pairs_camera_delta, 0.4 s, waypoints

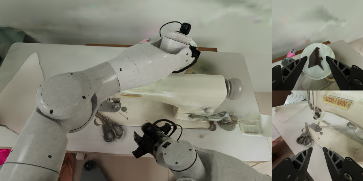R 14 147 696, -44 -16 88, 76 -58 28, 32. L 179 -172 775, 34 -25 91, 89 39 -23, 56. Camera 777, 0 -50 -87

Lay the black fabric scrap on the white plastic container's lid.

R: position x=+0 y=+0 z=+0 rotation rx=+0.0 ry=+0.1 rz=+0.0 grip=+1 | L: position x=-2 y=-7 z=-24 rotation rx=-0.1 ry=+0.0 rz=+0.3 grip=+1
